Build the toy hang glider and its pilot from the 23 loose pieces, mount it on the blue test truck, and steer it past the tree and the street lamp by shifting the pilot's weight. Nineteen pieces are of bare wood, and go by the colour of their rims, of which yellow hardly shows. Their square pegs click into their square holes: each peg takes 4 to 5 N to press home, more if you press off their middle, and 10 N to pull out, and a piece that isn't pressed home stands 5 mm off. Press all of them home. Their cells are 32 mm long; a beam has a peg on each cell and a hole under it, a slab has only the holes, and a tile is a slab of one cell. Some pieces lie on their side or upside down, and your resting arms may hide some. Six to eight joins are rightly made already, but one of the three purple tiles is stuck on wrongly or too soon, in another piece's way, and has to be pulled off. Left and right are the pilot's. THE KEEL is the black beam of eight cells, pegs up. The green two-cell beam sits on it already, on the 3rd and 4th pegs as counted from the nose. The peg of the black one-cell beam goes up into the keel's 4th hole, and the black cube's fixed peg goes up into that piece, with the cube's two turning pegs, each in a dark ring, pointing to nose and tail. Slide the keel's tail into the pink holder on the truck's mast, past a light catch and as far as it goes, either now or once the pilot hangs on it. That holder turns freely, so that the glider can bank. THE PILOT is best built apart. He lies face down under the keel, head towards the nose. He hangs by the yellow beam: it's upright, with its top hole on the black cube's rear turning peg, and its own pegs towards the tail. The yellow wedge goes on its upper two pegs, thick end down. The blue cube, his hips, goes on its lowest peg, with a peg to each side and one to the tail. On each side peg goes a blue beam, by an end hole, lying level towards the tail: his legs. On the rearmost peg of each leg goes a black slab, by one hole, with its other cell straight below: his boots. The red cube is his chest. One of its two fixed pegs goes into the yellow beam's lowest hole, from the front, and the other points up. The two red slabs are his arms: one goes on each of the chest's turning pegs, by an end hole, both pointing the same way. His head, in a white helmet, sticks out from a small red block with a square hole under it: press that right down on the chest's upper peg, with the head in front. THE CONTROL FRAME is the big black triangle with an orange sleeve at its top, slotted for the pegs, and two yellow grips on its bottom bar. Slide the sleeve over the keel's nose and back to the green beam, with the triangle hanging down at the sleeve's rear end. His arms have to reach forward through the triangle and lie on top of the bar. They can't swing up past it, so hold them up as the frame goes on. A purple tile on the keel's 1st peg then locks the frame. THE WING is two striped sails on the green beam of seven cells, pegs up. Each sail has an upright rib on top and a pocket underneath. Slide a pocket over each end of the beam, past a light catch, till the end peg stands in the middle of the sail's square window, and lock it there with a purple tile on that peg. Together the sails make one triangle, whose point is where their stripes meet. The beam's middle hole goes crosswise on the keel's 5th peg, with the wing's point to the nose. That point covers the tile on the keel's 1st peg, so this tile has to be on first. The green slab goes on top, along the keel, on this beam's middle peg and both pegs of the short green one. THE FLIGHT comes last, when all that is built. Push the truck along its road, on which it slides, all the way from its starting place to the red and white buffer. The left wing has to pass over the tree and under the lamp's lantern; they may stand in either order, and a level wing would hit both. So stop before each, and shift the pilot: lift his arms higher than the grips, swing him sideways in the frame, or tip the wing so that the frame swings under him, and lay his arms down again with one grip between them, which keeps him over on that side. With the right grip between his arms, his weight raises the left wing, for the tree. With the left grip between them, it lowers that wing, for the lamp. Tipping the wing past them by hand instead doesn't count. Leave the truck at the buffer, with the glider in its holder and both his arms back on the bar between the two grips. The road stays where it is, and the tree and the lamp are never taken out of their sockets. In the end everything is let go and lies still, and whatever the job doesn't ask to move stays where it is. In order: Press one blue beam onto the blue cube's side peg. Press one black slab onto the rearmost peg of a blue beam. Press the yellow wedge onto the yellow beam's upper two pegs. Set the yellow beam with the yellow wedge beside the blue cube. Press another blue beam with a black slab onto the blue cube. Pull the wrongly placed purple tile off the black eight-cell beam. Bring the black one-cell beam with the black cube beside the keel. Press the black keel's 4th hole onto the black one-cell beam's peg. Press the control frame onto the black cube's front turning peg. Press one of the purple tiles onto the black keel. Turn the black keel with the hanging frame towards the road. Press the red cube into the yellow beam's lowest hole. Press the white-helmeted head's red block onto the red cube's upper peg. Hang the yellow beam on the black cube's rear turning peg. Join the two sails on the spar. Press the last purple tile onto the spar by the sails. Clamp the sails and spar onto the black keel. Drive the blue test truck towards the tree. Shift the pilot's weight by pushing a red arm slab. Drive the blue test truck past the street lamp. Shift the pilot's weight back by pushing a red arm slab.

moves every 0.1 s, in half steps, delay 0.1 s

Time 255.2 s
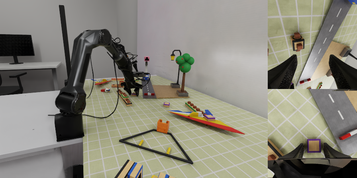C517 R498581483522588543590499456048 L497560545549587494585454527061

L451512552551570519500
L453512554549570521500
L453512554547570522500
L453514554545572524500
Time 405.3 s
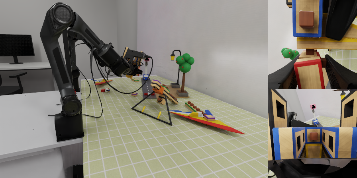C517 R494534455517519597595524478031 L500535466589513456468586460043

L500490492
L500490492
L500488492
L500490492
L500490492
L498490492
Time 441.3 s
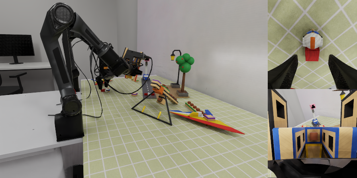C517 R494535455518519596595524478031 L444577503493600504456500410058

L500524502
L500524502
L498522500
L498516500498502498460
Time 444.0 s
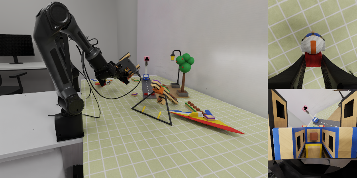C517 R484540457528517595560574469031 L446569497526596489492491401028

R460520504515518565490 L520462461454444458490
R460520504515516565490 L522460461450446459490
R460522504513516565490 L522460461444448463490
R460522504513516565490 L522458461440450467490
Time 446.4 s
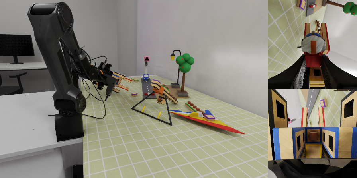C517 R466548459532530590461591484031 L461551470587531462540410517028

R494500502 L508482492498500494490
R494500502 L508484492498500494490
R494500502498496496490 L506484494498500494490
R494500502498494496490 L506484494498500494490
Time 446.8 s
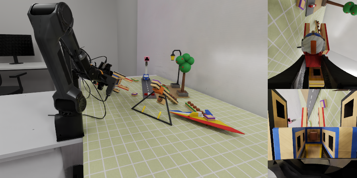C517 R466548458533530590461591484031 L462551470587531462540410517028

R494500502498494496490 L506482494498502494490
R492500504500494496490 L506482494498502494490
R492500502 L506482494498502494490
R494498502 L506484492498502494490
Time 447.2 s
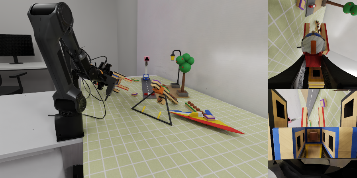C517 R466549459532530590461591484031 L462551470587531462540410517028

R494500502 L506484492498502494490
R494500502 L506484492498502494490
R494498502 L506482492498502494490
R494498502 L506482494498500494490
R494498502 L506484494498500494490
R494498502 L506482494498502494490
R494498502 L506482494498502494490
R494500502 L506482492496500494490
R496500502 L504482492496502494490
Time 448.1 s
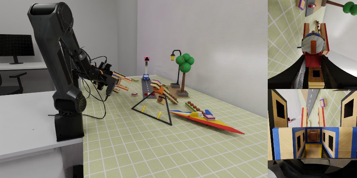C517 R466549459532530590461591483031 L462551470587531462539410516028

R496498502 L506482494496500494490
R496498502 L506484494498500494490
R496500502 L506484494498502494490
L506484494498502494490
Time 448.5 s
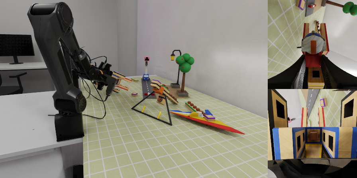C517 R466548459531530590462591483031 L462551470587531462539410517028

L506484494498502494490
R496500502 L504482492498500494490
R496500502 L504482494498500494490
L506482494498500494490
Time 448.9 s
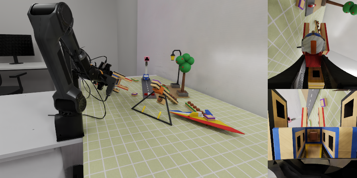C517 R466548459531529590462591484031 L462551470587531462539410517028

L506482494498502494490
R496500502 L506482492498502494490
L504482492498502494490
L504482492498502494490
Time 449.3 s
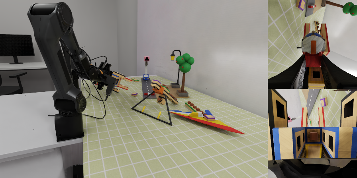C517 R466548459531529590462591484031 L462551471587531462539410517028

L504482492498502494490
L506482492498502494490
L506482492498502494490
L504482492498502494490
L504482492498502494490
L504482492498502494490
L506482492498502494490
L506482492498502494490
L506482492498502494490
L504482492498502494490
L504482492498502494490
L504482492498502494490
L504482492498502494490
L506482492498502494490
L504484494498502494490
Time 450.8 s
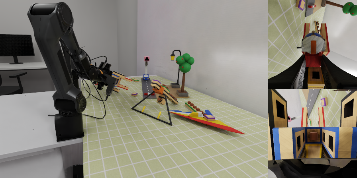C517 R466548459531529591463591483031 L462551470587531462539410517028

L504486496
L502488496
L502488496
L502488496
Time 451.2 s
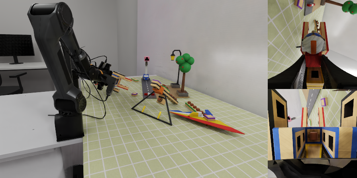C517 R466548459531529591463591483031 L462550470587530462539409516028

L502488496
L502488498
L504490498
L502490498
L502490498
L502490498
L502490498
L502490496
L502490496
L502490498
L502490498
L502492498
L506494494
L511496491
L513500489498502498490
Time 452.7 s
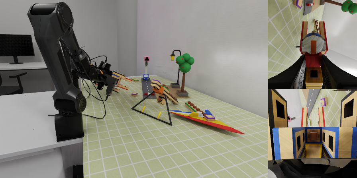C517 R466548459531529591463591483031 L462550469587529461538409517028

L511500489
L511498489
L508498492
L506498494
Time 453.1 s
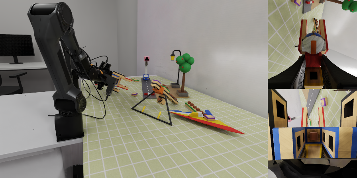C517 R466548459531529591463591483031 L464550468587529460537409517028

L502500498
L502498498
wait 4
L504500498500502500490
L506502496
L508504496
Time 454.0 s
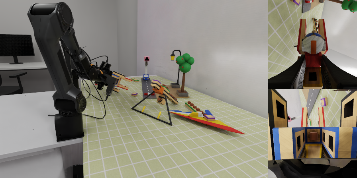C517 R466548459531529591463591483031 L464550468587528460537409517028

L508504498
L508502500
L508502500
L508502500
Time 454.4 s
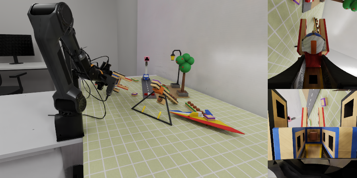C517 R466548459531529591463591483031 L465550467587529460538409516028

L506502500
L504500500
hold
hold
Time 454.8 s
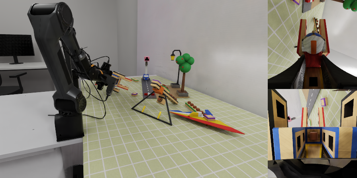C517 R466548459531529591463591483031 L466551467587529460538409516028

hold
R490492503502496498490 L508502502498500498490
R480486509504492496490 L512506505
R471478513506488494490 L516506507498498498490
R465472516508486494490 L516506509500496500490
R461468516510484493490 L514506509500494502490
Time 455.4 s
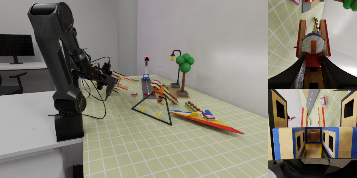C517 R465548459530529591463591483031 L467551467587528459537409516028

R457466518510482493490 L513506511500494502490
R457466518510482493490 L513506511500494502490
R459466518510482493490 L511506511500494502490
R457466518511482491490 L511506511500494502490
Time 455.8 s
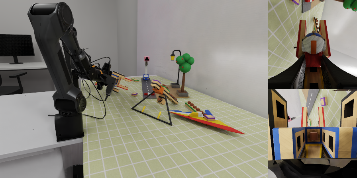C517 R465548459531529591463591483031 L468552467587528459537409516028

R457466518510482493490 L511506511500494502490
R473476513506488494490 L508502506500496500490
R484486507504492496490 L504498502500498500490
R488488505504494498490 L502496500500500498490
R496492504502498498490 L500496498
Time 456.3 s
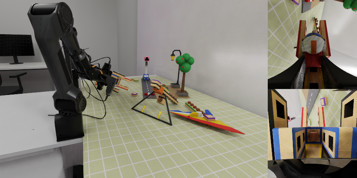C517 R465548459531529591463591483031 L468552467587528459537409516028

R500498500500500500490 L500494496
R504500498500502500490 L498494496500502498490
R508504496498504502490 L498492496
R510506495 L498492496
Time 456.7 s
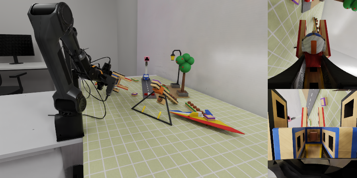C517 R465548459531529590463591483031 L468552467587527459537408516028

R514510493498506504490 L496492496498502498490
R516512491496508504490 L494492496
R517514489496508506490 L494492496498502496490
R517514489496508504490 L494492496
R514514491496508504490 L494492496
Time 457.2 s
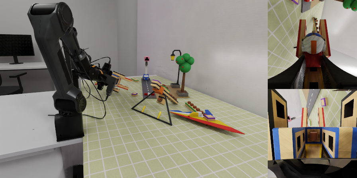C517 R466548459531529590464592483031 L468551467587527459537408517028

R514514491496508506490 L494492496
R512514491496506506490 L494492496
R512514491496506506490 L494494496
R512514491496508506490 L494494496
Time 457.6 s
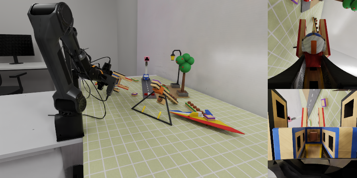C517 R466548459531529590464592483031 L468551467587527459536408517028

R512514491496508506490 L494494496
R512514491496506506490 L494494496
R512514491496506506490 L494494496
R512516491496506506490 L494494496
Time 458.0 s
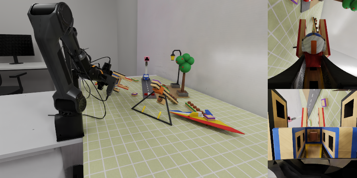C517 R466548459531529590464592483031 L468551467587527459536408517028

R512516491496508506490 L494496496
R513516489496508506490 L494496496
R512516491496506506490 L494496496
R512516491496506506490 L494496496
R512516491496506506490 L494496496
R513516489496508506490 L496496496
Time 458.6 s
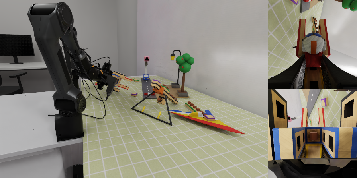C517 R466548459531529591464592483031 L468551467587526459536408517028

R515516489496508506490 L496496496
R513516489496508506490 L496496496
R513516489496508506490 L496496496
R513516489496508504490 L496496496
R513516489496508506490 L496496496
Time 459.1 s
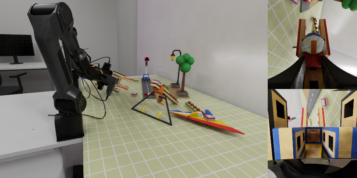C517 R466548459531529591464592483031 L468551467587526459536408517028

R515516489496508506490 L496496496
R515516489496508506490 L498496496
R510512493496506504490 L500498496
R506508494498504502490
R506506494 L500498498
R504504496500502502490 L502498498
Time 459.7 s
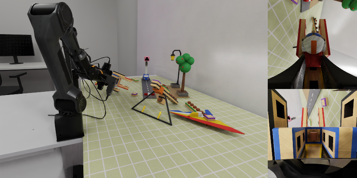C517 R466548459531529591464592483031 L467551467587526459536408517028

R502502498500500500490 L502498498500500500490
L502498498500500500516
R502502498 L502498498500500500516
R502502498 L502500498500500500514
L508506506
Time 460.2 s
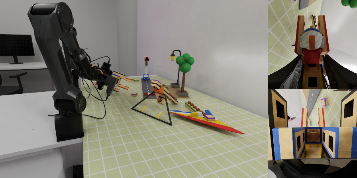C517 R466548459531529591464592483031 L467550466587524457534408517042

L507508510502496504500
L507510510502494504500
L509510512502494504500
L509512512502494504500
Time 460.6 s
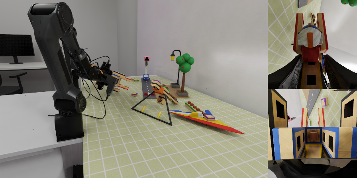C517 R466548459531529591464592483031 L466549465587523456534407517043

L509512514502494504500
L509512514502494504500
L509514514502494506500
L509516514502494506500
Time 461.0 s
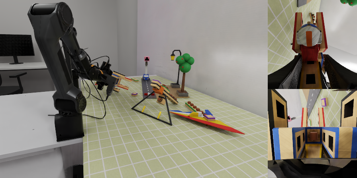C517 R466548459531529590464592483031 L467549465587523456533407517043

L509516514502494506500
L509516514502494506500
L509516514502494506500
L509516514502494506500
L507516512502494506500
L507516512504494506500
L507514510504494506500
L507516510504496506500
L507516512504496506500
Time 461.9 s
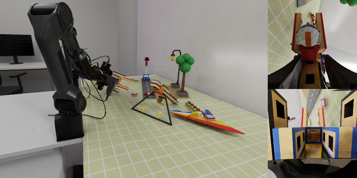C517 R466548459531529590464592483031 L467549465587523456533407517043

L507514510502496506500
L505516510502496506500
L505516510502496506500
L505516510504496506500
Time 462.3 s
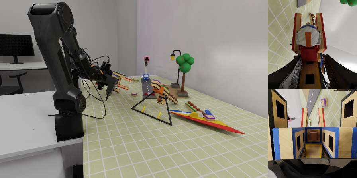C517 R466548459531529590464592483031 L467549465587522456533407518043

L507516510504494506500
L507516510504494506500
L507516510504496506500
L507514510502496506500
L505514510502496506500
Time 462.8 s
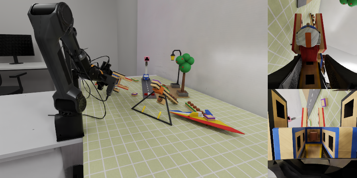C517 R466548459531529590464592483031 L467549465587523456533407517043

L505516510502496506500
L505516510504496506500
L505516510504496506500
L507516510504496506500
L505516510504496506500
L505516510504496506500
L505516510504496506500
L505516510504496506500
L507516510502496506500
L506514508502496506500
L504512504502496504500
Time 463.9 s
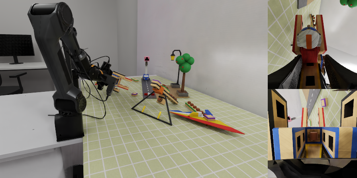C517 R466548459531529590464592483031 L467549466587523457533407518043

L502510502
L504508504
L502506502
L502506502
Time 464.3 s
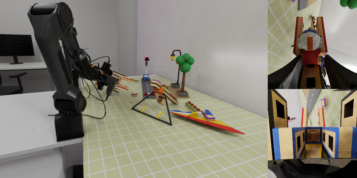C517 R466548459531529590464592483031 L467550466587524458534408518043

L502506502
L502506502
L502506502
L502508500
L502506500
L502504500
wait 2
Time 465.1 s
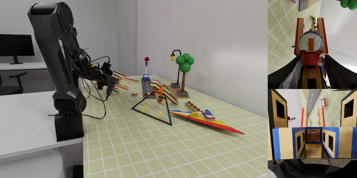C517 R466548459531529590464592483031 L467550467588525458534408517043

L484496507
L463490516
L445484527
L432488535
R515478487508506498490 L434492535
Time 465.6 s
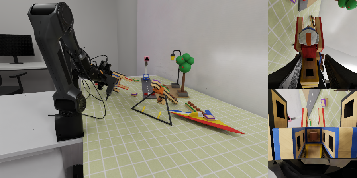C517 R466548459531529590464592483031 L462547469588524458534407518043

R527454473516510495490 L438494533
R544426454526518491490 L459500522
R553406445533522490490 L477504513
R559400435533526488490 L513504489500500504518
